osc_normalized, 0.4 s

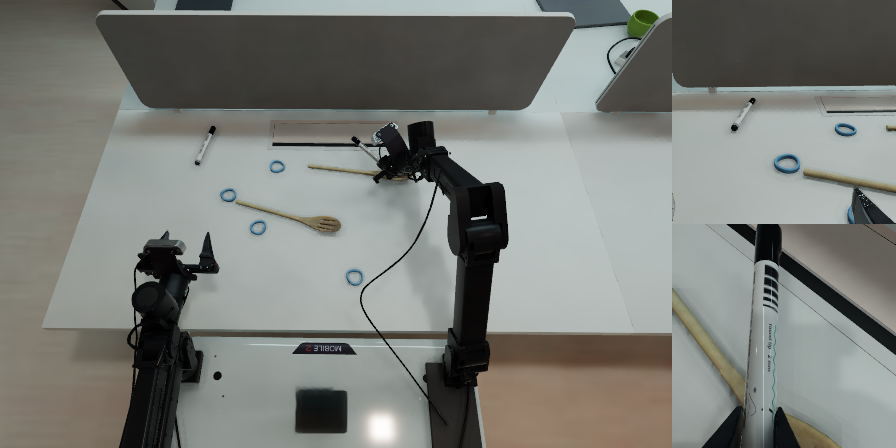R 533 -154 63, 51 46 -73, 66 -75 -1, 14. L 248 300 162, 100 -3 -7, -3 -100 3, 88. Camera -154 -35 966, 48 1 -88, 1 -100 0

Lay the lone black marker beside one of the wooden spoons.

[-0.056, 0.337, -0.034, 0.000, 0.005, 0.316, 1.00, 0.000, 0.000, 0.000, 0.000, 0.000, 0.000, -1.00]
